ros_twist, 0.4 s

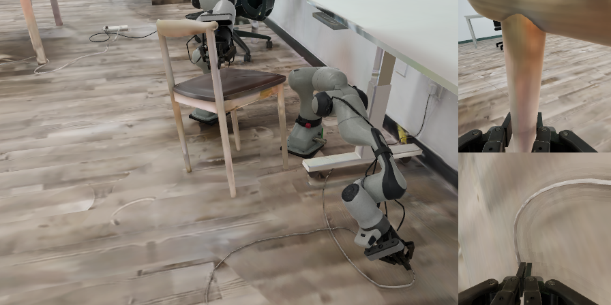R -565 -941 25, 15 -65 -75, -30 69 -65, 4. L -620 -170 600, -84 -42 -33, -42 90 -9, 31. Camera -1655 -947 1107, 68 47 -56, 57 -82 0

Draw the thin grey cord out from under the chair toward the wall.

right_twist: {linear: {x: 0.023, y: -0.036, z: 0.002}, angular: {x: -0.11, y: -0.03, z: 0.03}}
right_gripper: {position: 0.000}
left_twist: {linear: {x: 0.000, y: 0.000, z: 0.000}, angular: {x: 0.00, y: 0.00, z: 0.00}}
left_gripper: {position: 0.000}
